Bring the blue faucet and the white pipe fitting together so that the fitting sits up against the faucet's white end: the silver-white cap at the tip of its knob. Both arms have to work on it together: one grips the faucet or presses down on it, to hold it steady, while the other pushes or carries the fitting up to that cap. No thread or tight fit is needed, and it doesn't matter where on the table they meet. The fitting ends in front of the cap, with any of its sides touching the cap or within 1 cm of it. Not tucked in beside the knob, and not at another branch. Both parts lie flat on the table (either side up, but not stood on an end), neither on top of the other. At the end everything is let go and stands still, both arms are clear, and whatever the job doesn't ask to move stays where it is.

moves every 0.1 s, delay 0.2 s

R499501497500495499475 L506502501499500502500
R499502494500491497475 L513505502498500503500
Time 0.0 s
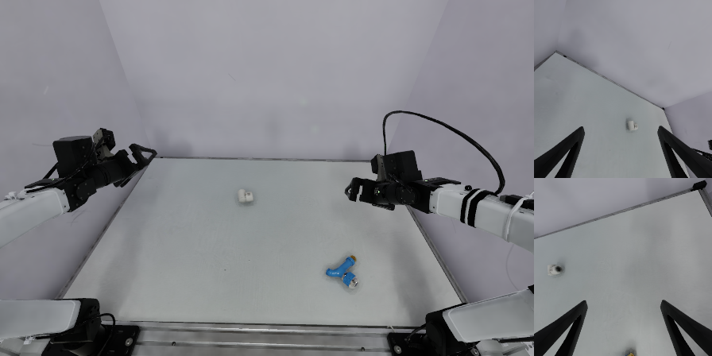C541 R576630383480570569596529498089 L412606392531534589577437497094

R498504489500481494485 L527510504496499507500
R496505483500473492500 L535514506494498510500
R494504478501465490500 L539517508493496513500
R491504475502459489500 L538515511494494515500
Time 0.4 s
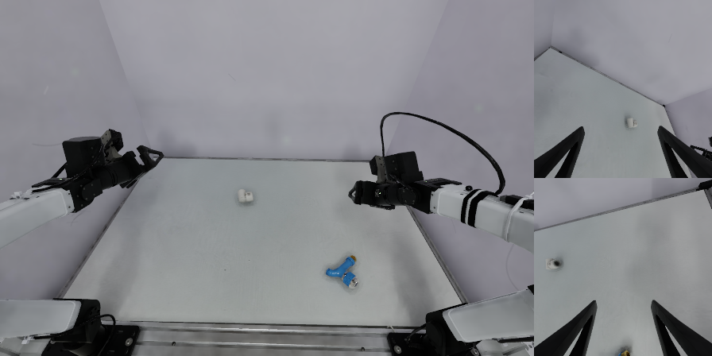C541 R576632381476572565597525508070 L420610392533539586580440497094

R489504473502456489500 L535513513495492516500
R488506471501454489500 L534514513495491516500
R487507471501454489500 L532516513495491515500
R486506472502453490500 L531516512496491515500
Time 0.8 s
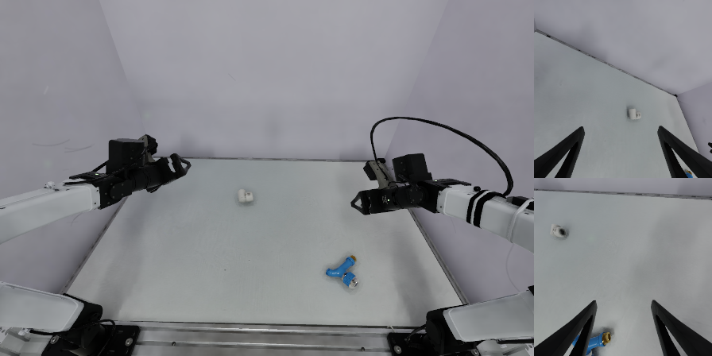C541 R576635375463576554590514541070 L437618393527551582588452501094

R487504475502453490500 L531518512496491515500
R488503475502454491500 L532519512496491515500
R489504474502454491500 L532520512496492514500
R490505472501454491500 L531521511496492514500
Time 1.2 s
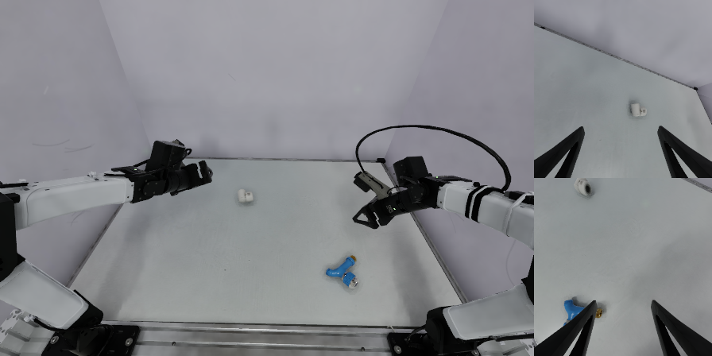C541 R574639367454582535567506574070 L451627395517560578594466506094

R491507471501454491500 L530522510496492514500
R490507471500454492500 L531523510496492514500
R491508471500455492500 L531525509495493514500
R490508470500455492500 L530527508495493514500
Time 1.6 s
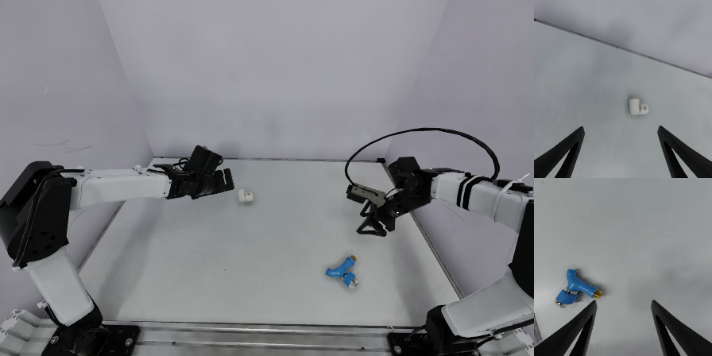C541 R573643360454588513528500596070 L466638398506567574597480510094

R492509471500457491500 L527527507495493514500
R495509473500459490500 L524526506496493513500
R497508477500465491500 L518522504496494512500
R498506481499469492500 L513518503497494511500
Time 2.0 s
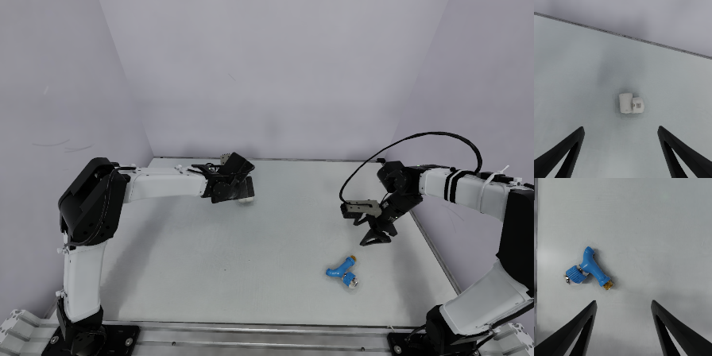C541 R570647354458591498493499600070 L477647400498571570599490513094

R499504484499476494500 L507512502498495510500
R500502487499480495500 L504508502499496508500
R500500490499486497500 L500503501500496507500
R500499492498490498500 L497500502501497506500
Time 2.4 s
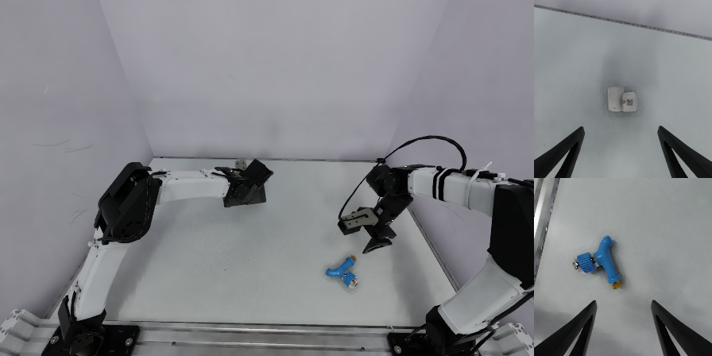C541 R569650350466594489468499595070 L483653401492574567599497515094

R499498493497494499500 L496497502501497505500
R499497494497496499500 L496496502502497504500
R498496494497497499500 L496495503502497503500
R498496495497498499500 L496495503502498503500
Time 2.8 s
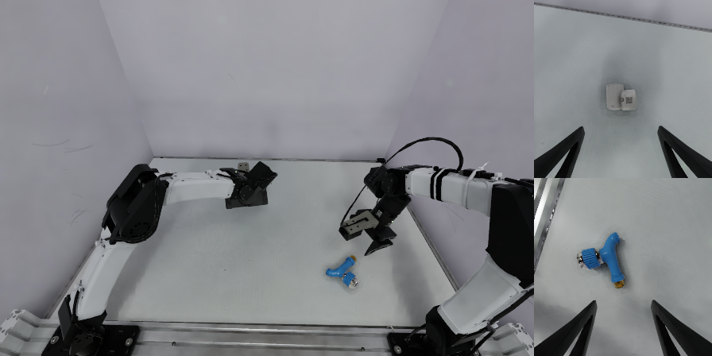C541 R570650349469594488462499592070 L483655400489574566599500516094

R498496495497498500500 L496495502502498503500
R498496496497498500500 L496495502502498503500
R498496496497498500500 L497495502502498503500
R498496496 L497495502502498503500
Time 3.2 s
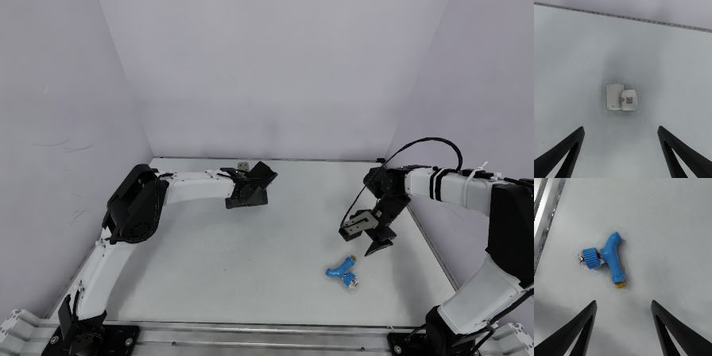C541 R570651349469594487461499592070 L483655400489574566599500516094

R498495496 L496495502502498503500
R498495496 L497495503502498503500
R498496496 L497495503502498503500
R498497495 L497495503502498503500
R498498495 L497495503502498503500
R498498496 L497495502502498503500
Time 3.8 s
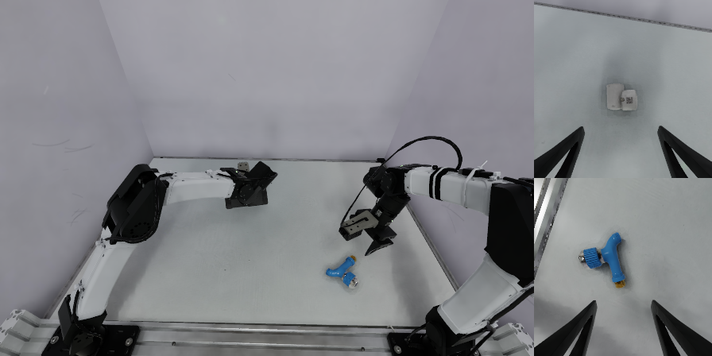C541 R570650349469594487460500592070 L483654400489574566599500516094

R498498496 L497496502502498503500
R499498496 L496497501502498503500
R499498496 L497497501501499503500
R499498496 L498497501
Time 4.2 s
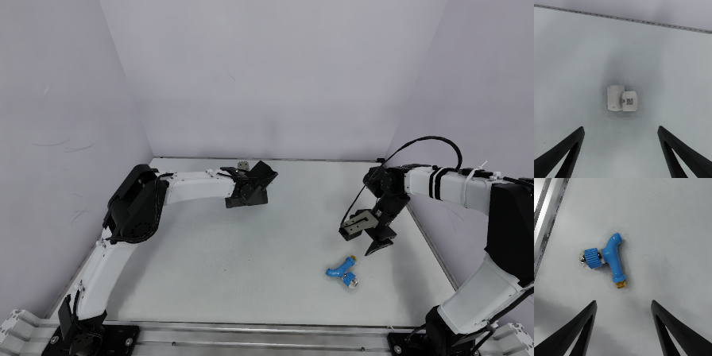C541 R570650349469594487460500592070 L483654401488574566599501517094

R498498496 L498498501
R498498496 L498498502
R498498497 L498498501
R498498498 L498498501
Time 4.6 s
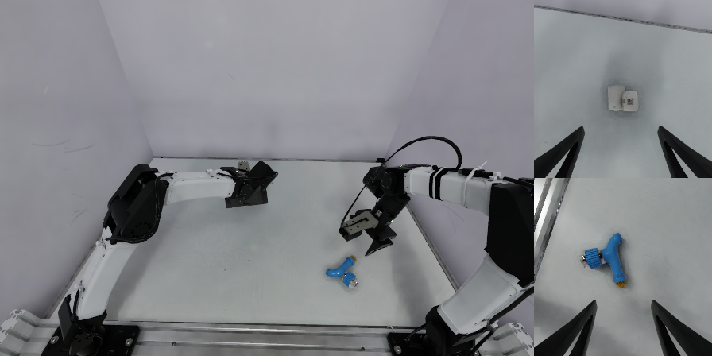C541 R570650348470594486460501592070 L483654401488574566599501517094

R498498498 L498497501
R498498498 L498497501
R499497498 L498497502
R494500494 L499502505502497502500
R490503490 L499507509502496502500
R487514487 L498515516501495502500
R486525486 L496521520501494502500
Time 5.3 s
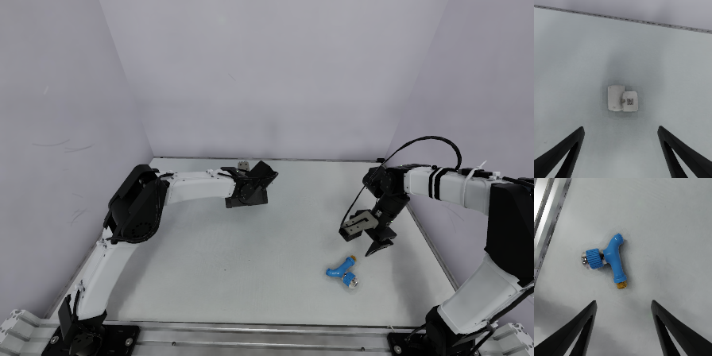C541 R569650347470594485458501591070 L483655401487574567598501518094

R491532489 L494521523501495502500
R494533496501503501500 L489520525501496502500
R496530502502503501500 L487514525502497501500
R497528502501503501500 L490509524503498500500
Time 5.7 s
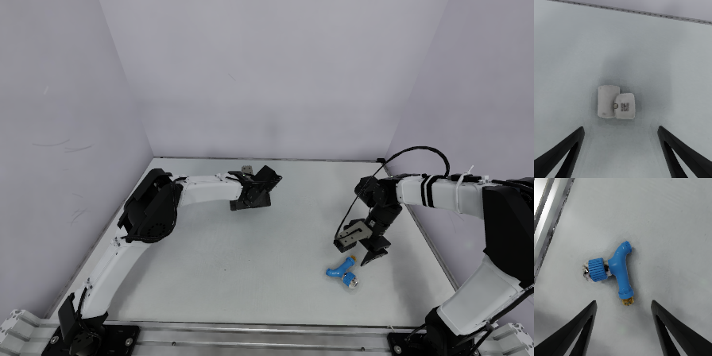C541 R566658343471594484457502590070 L484663405484575565598503520094

R497522502 L495504520503499500500
R498518501 L499502517503500500500
R498513500 L499500514
R499510498 L498499511
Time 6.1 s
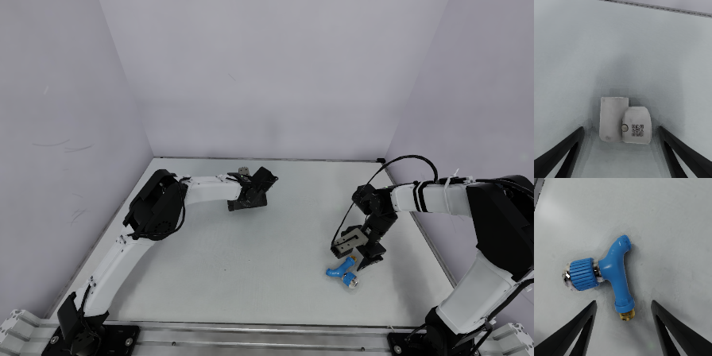C541 R566665344470594485458501591070 L482667410483574565597502523094

R499507496 L497498510
R500505495 L497497509
R500505494 L498497509
R500504494 L498497508
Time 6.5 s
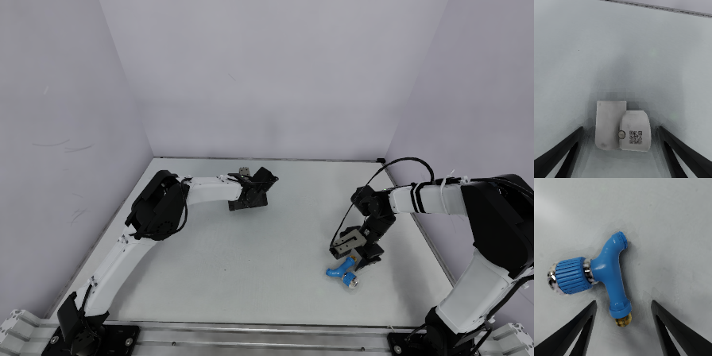C541 R565666345470594487458499591070 L482668410483574565597502523094

R500504494497502500500 L498497508
R500504494497502500500 L497497508
R500504494497502500500 L497497508
R500504494497502500500 L497497508
R500504494 L497497508
R500504494 L497497508
R500503494 L497497507
R499502495 L499497506
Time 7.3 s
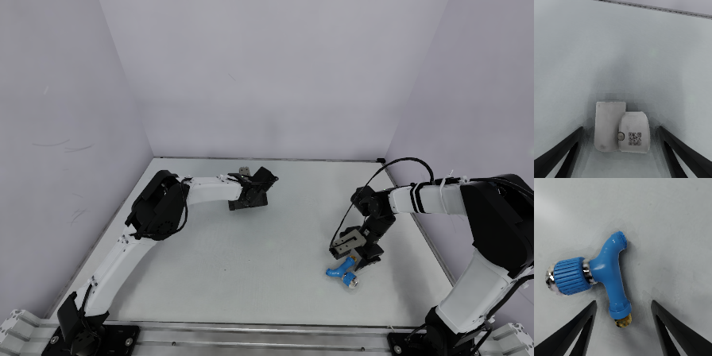C541 R565666345470594486458500591070 L481668411483574565597502523094

R499501498 L499498505
R498500499 L499498505
R498500499 L498498504
R498500499 L498498504
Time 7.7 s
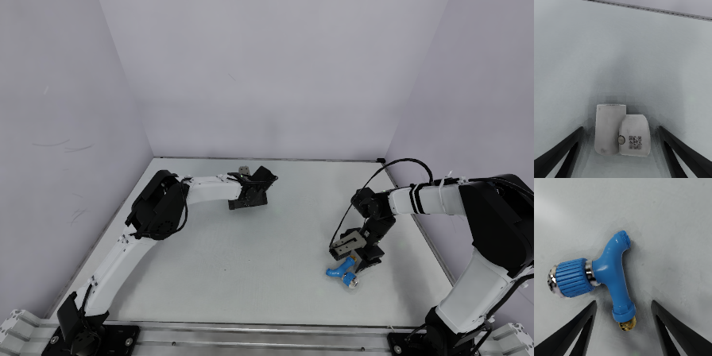C541 R566667344470594485459502591070 L481667411483574566597502523094

R499500499 L498498504
R498500499 L498498504
R499500499 L498498504
R499500499 L499498504
R499500498 L499498503
R499500498 L500499502
R498500499
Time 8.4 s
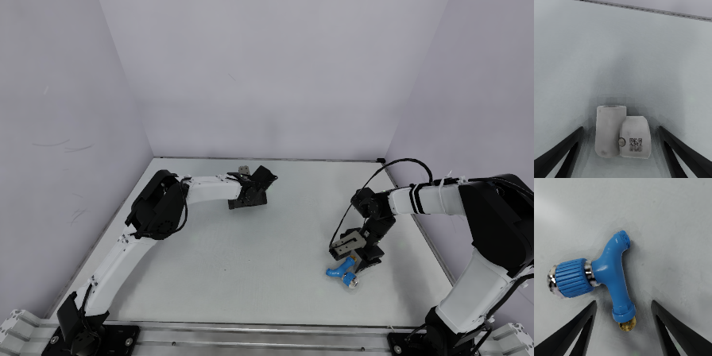C541 R566667344470594485459502591070 L481667412483573566597502523094

R498499499
hold
R498499499500499501460 L499500501501500500460
R499499500500500501460 L499500501501500500460
R499499500500500501460 L499500501501500500460
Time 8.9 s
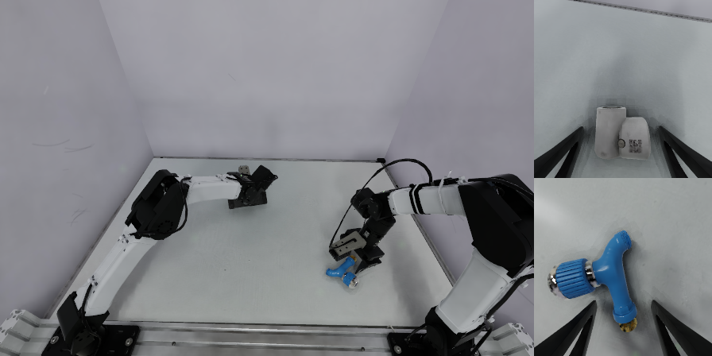C541 R566667344470594485459502591055 L481667412483573566597502522079

R499499500500500501469 L498500500500500501460
R499499500500500501473 L498501499500500501460
R499499500500500501473 L498501499500500501460
R499499499500500501473 L498501499
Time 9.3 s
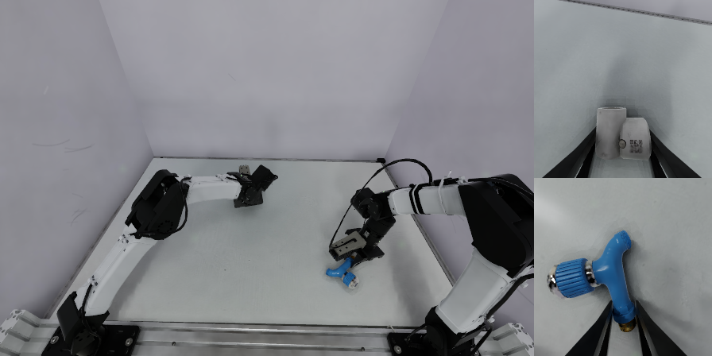C541 R566667344470594485459502591028 L482667413484573567598502522057

L498501499
L498501499
L498501499
L498501499
R497490501 L499491498
R495480503 L499482496
R479469514500506501490 L504469481
R464458526501510501490 L510456467500501500490
R446462541502516501490 L518454446500502499490
R439475544500521501490 L525454431502503498490
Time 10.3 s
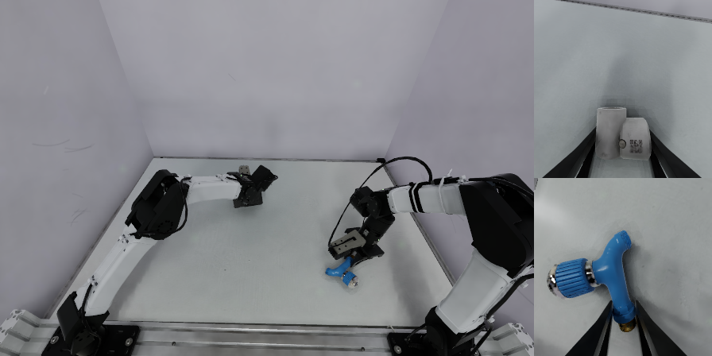C541 R562662346470594486461502592028 L481666411482573565597505522056

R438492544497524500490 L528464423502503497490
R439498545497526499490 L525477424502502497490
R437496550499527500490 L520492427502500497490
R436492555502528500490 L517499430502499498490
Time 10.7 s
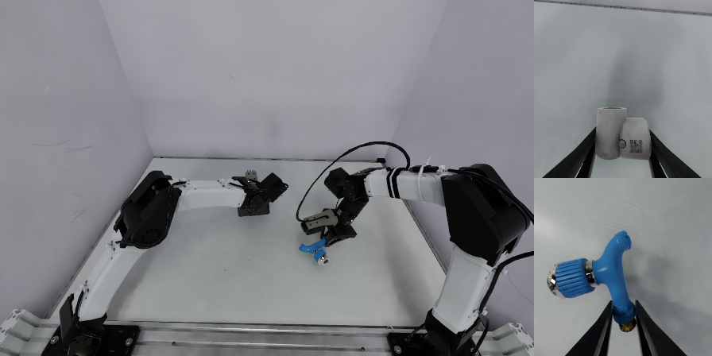C541 R543659358468594489477504597028 L491659389487573567599505514056

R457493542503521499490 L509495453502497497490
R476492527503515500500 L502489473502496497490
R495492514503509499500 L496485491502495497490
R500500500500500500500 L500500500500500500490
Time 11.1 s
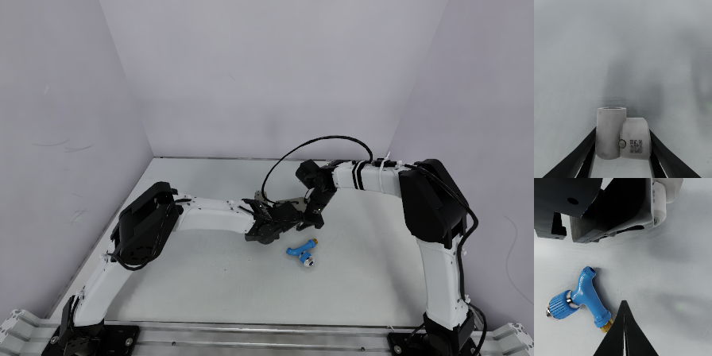C541 R526659369466594494496505600000 L498663371490574567599505510056

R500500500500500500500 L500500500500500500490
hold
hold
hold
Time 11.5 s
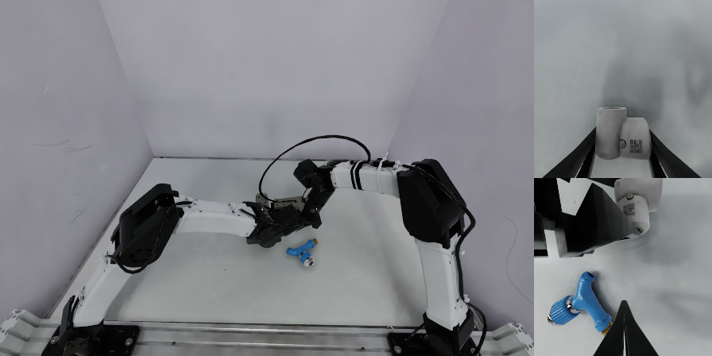C541 R526659369466594494498506600000 L498663371490574567599503511056

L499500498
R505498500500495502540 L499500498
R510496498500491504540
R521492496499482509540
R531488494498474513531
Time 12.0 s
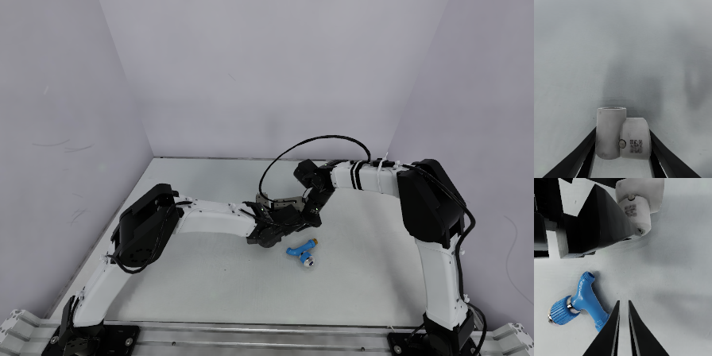C541 R526659368465593493495506600039 L498663372490573567599503511056

R536481494499469516525
R535477492500466518512
R527477488500467518500
R521477488500469517500
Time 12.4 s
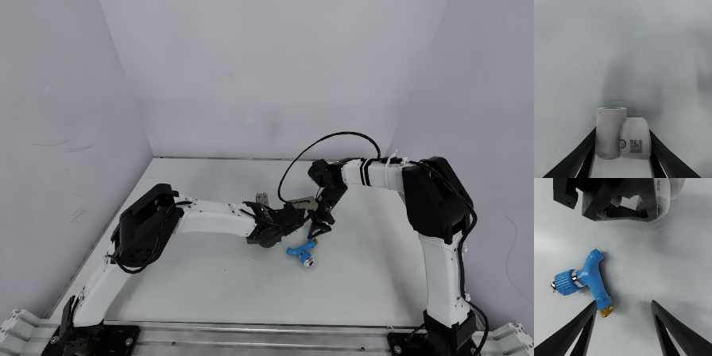C541 R537658368458589481474508596069 L498663371490574567599503511056

R514480491500475514500
R511485493500479511500
R508491493499485508500
R506493495499490506500
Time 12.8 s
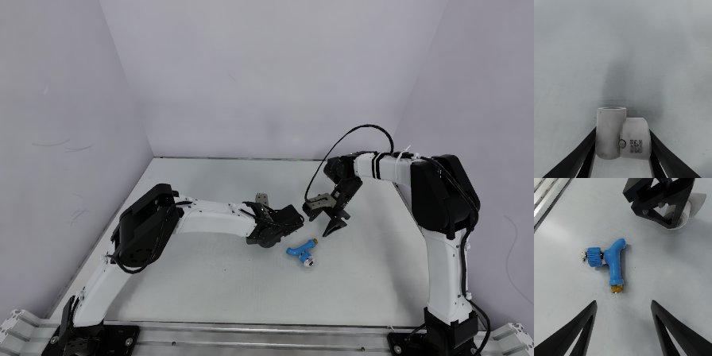C541 R543653366453583470450503587069 L497663371489574567599504511056

R503493497499494504500
R502493500499497503500
R501494501499498502500
R501495502
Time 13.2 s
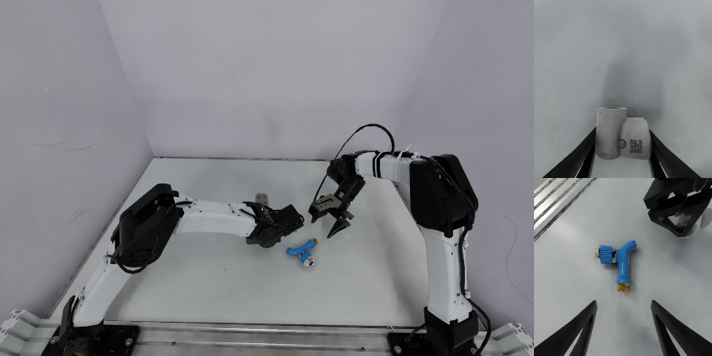C541 R545653364453581466443502582069 L497663371489574567599504511056

R501496503
R501496503
R501495503
R501495503
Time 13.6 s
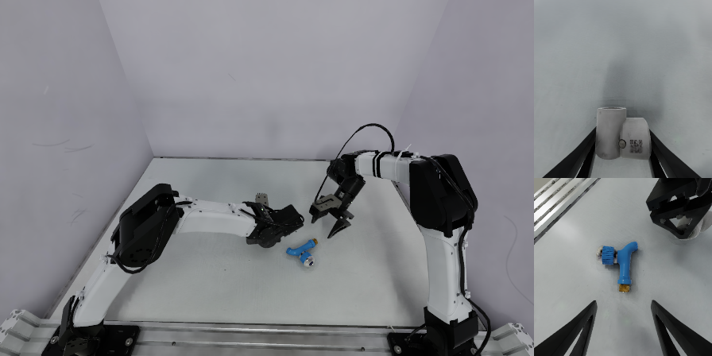C541 R545653364453581465442502582069 L497663371489574567599504512056

R501495503
R501495503
R501495503
R500496503
R500498501
hold
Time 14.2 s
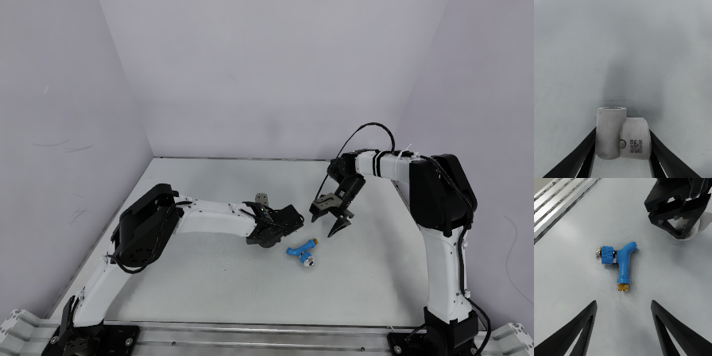C541 R545652365452581465443501582069 L497663371489574567599504512056

hold
hold
hold
R497504497
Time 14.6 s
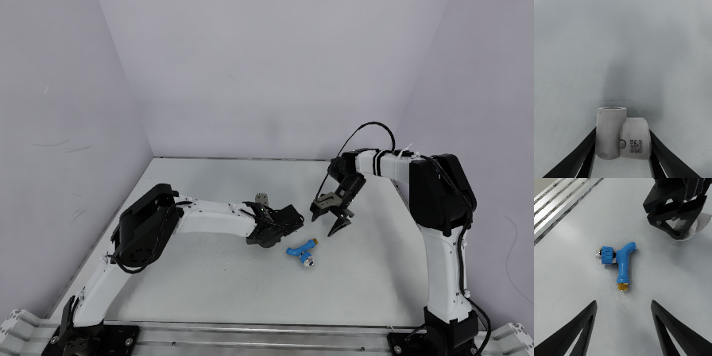C541 R545652365452580465442501582069 L497663371489574567599504512056

R494509495500501500500
R489518490500502500500
R486526487500503500500
R482528485
R479524489502502501500
R480519494503502502500
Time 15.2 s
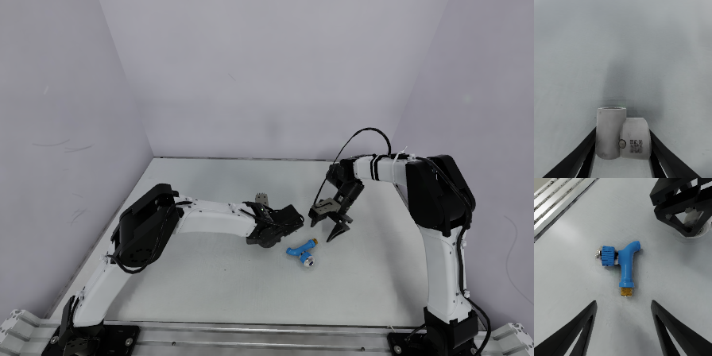C541 R543658361452580463443504582069 L497663371489574567599504512056

R483517496503502502500
R486515497502502501500
R489514496
R491511496
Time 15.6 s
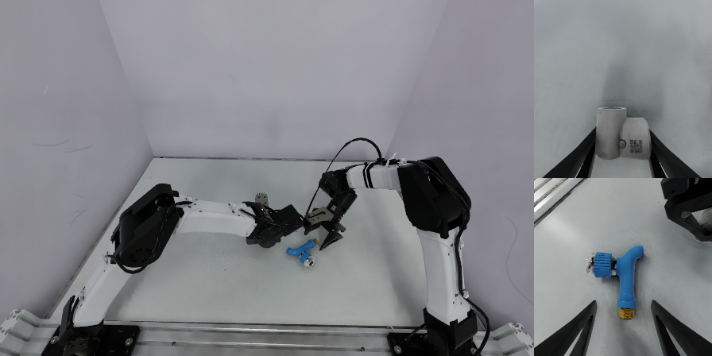C541 R538663359451580465443501582069 L497663371489574567599504512056

R494510495
R496508495
R497507495
R498506494
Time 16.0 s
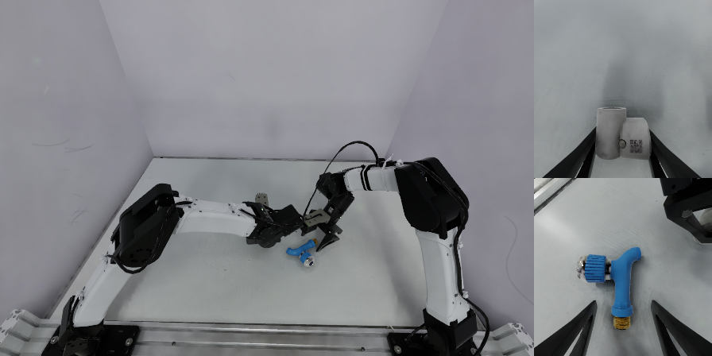C541 R537664360450580466444500583069 L497663371489574567599504512056

R498506494
R498506494
R498506493
R498506494
R498506494
R498506494
R498506494
R498506494
R498506494
R498506494
R498505495
R498503497
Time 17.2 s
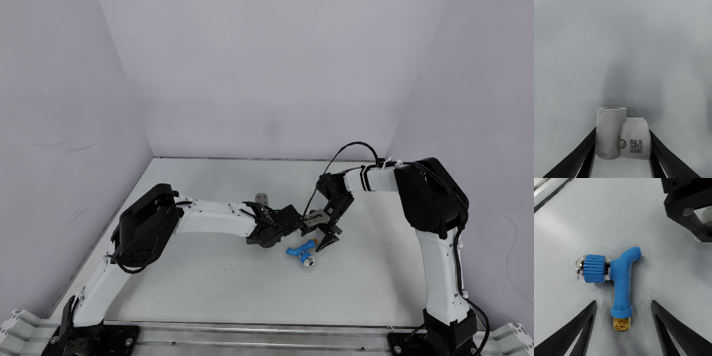C541 R537666359450580466444501583069 L497663371489574567599504512056

hold
hold
hold
hold
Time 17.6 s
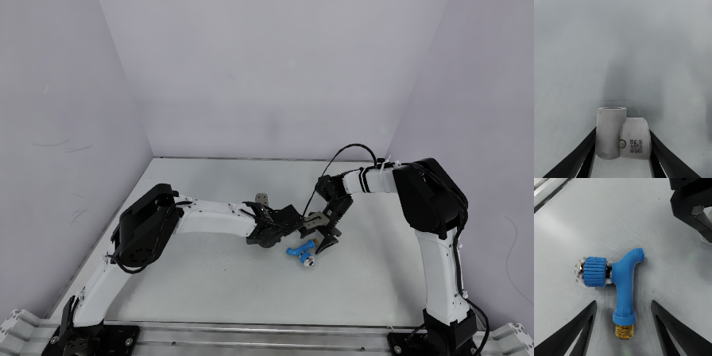C541 R536666358450580466444501583069 L497663371489574567599504512056

R500500499500500500460
R500501500500500500460
R500500500500500500460
R499500500500500500470
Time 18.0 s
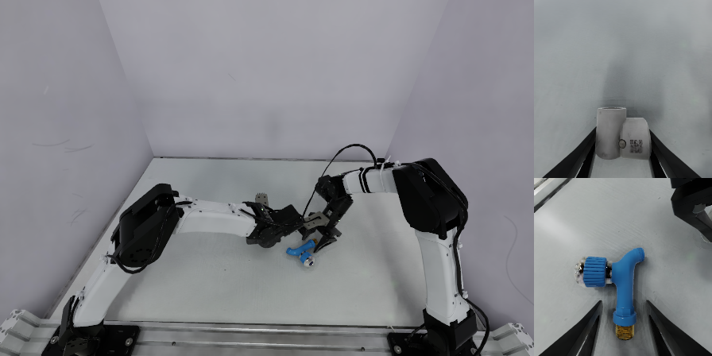C541 R536666358450580466445501583030 L497663371489574567599504512056

R500500500500500500473
R500500500500500500473
R500500500500500500473
hold
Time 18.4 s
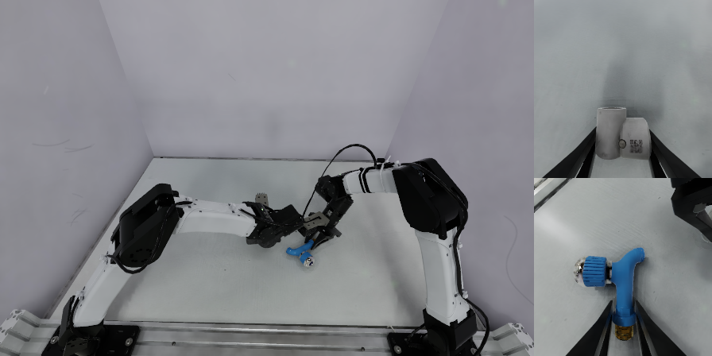C541 R536666358450580466445501583027 L497663371489574567599504512056

R500493504500502500490 L500500496
R500486509 L500500491
R498481527500509500490 L500500480500502500490
R497476546501515500490 L500500470
R489480560501524500490 L503500463500504501490
R485486564500530500490 L508495462501504499490
R475492552499532500490 L513491470501503499490
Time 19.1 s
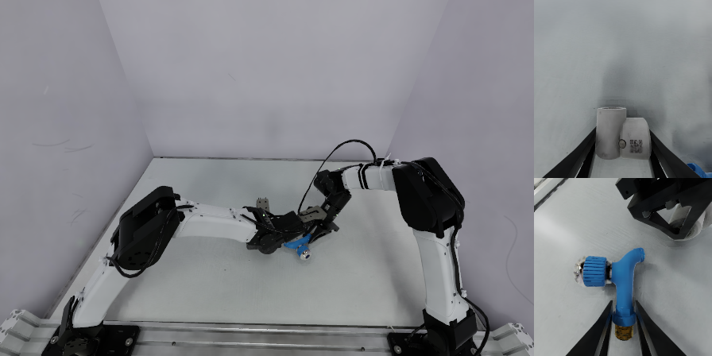C541 R534662367448580472453500588027 L499665364491574566600505509056

R466494543500533501490 L515491477501503500490
R463498532502529501490 L515492487
R460502524504525501490 L516494495502501501490
R470508517504519500490 L511502499501501503490
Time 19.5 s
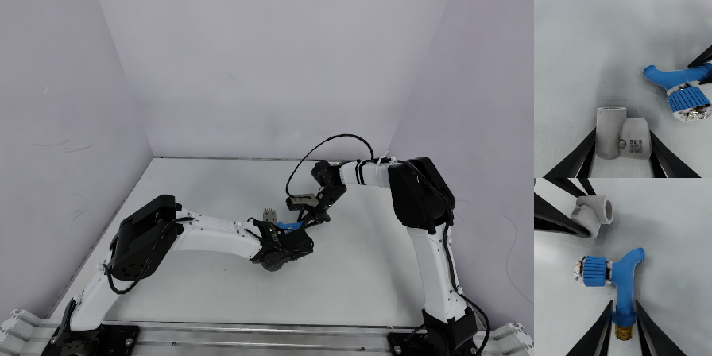C541 R527663378442580484481505598027 L506663355497574567600501503056

R481510516504515500490 L503511500500501506490
R491505519506511500490 L498514499500500507490
R497504519506507500490 L497511499500500506490
R501503516505505499490 L497509498500500505490
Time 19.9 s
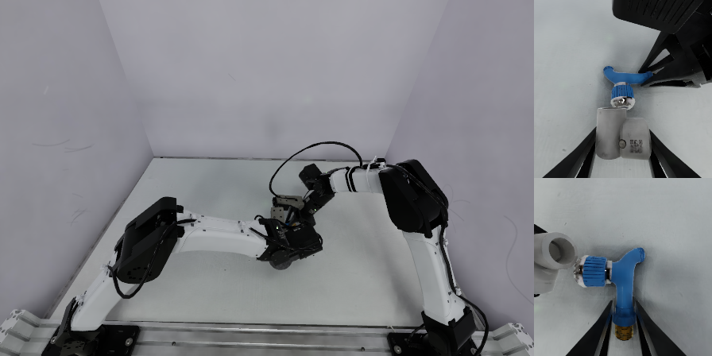C541 R519666378440579491494506600027 L510661356499574567600499503056

R502503513505503498490 L496508498500500505490
R503503512505503498490 L495508498500500505490
R503503511505502498490 L495509498500500505490
R503503511505502498490 L495509498500500505490
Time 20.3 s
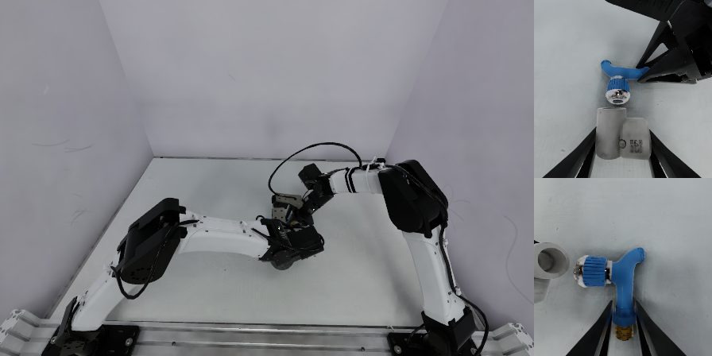C541 R518666379439579493496506600027 L511661356499574567600499503056

R503503511505502498490 L495509498500500505490
R503503511505502498490 L495509498500500505490
R503503511505502498490 L495509498500500505490
R503503510505502498490 L495509499500500505490
R504503510504502498490 L495508499500500504490
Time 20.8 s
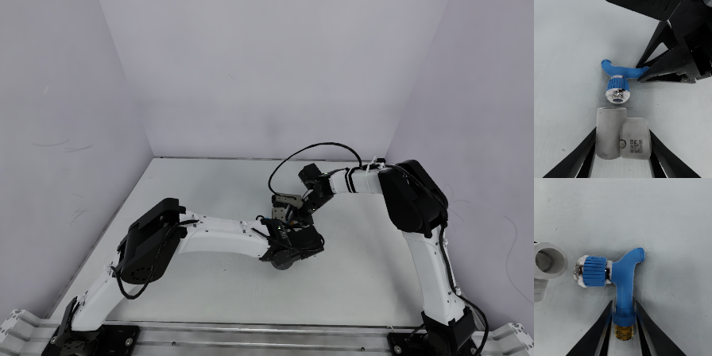C541 R518666380439579494497505600027 L510661356498574567600500503056

R504503509504502498490 L496506499501500503490
R504503508503501498490 L497505500501500503490
R504503508503501498490 L496505500501500503490
R504503508503501498490 L497505500
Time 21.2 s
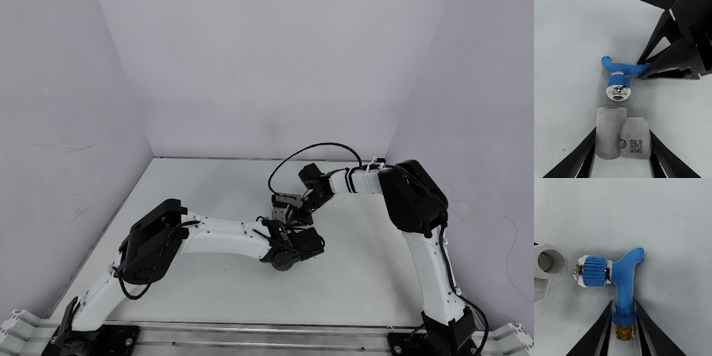C541 R518666380439579495497504600027 L510662356497574567600501502056

R504503508503501498490 L497505499
R504503507503501498490 L497505499
R503503507503501498490 L497505499
R502503506503501498490 L496505500
R502503506503501498490 L496505500
R502503505503501498490 L496505500
R503503505503501498490 L497505500
R503503504502501498490 L497505500
R503503504502501498490 L497505500
R503503503 L497503499
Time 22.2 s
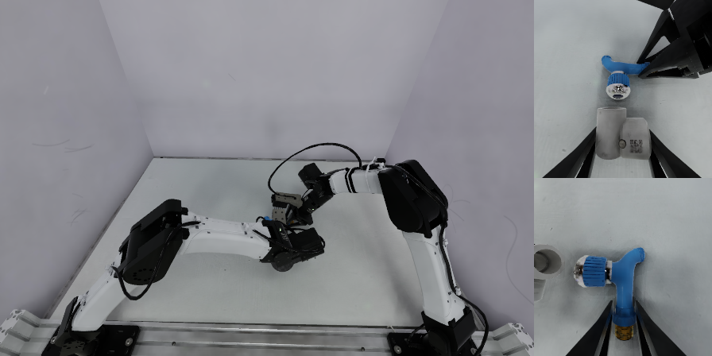C541 R518666381439579496497503600027 L510662356497574568600502503056

R503503503 L497502500
R503503503 L498502499
R502503501501500499490 L497503505
R500503499500500500490 L497504510500500501490
R500503499 L497506515500499500490
R500503499 L499508517
R501503499 L499508516
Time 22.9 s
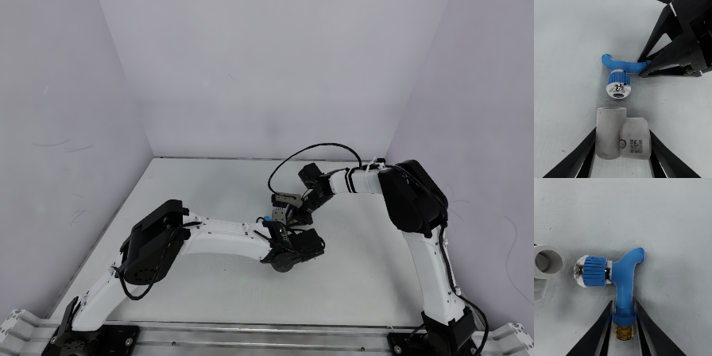C541 R518666381439579496497503600027 L510663356497574568600502503056

R501503499 L500508515
R501503499 L502506512
R501503499 L503505512
R501503499 L502506512
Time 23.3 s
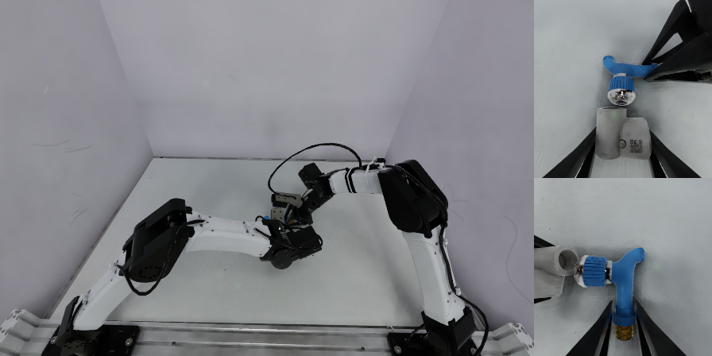C541 R518666381439579496497502600027 L509665359495573568600503504056

R501503499 L502508512
R501503498 L502509511
R502503497 L502507510
R502503497 L501505509
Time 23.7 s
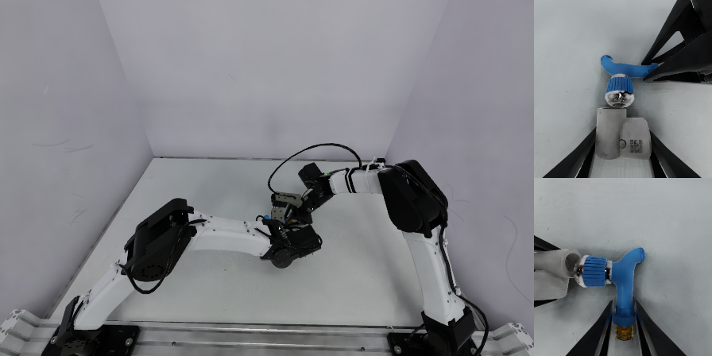C541 R518666382438579497497501600027 L509667360495573568600503504056

R502503496 L501504508
R502503496 L501504508
R502503496 L501504508
R502503496 L501504508
R502503496 L501504508
R502503496 L501504508
R502503495 L500504507
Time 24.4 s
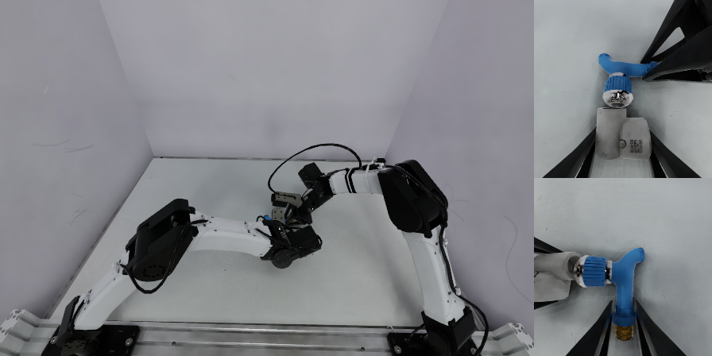C541 R518666383438579498498500600027 L510667361496573568600503503056

R502503494497499499490 L499504505
R502503493497499499490 L499503503
R501503492497499499490 L499504503
R501503492497499499490 L499504503
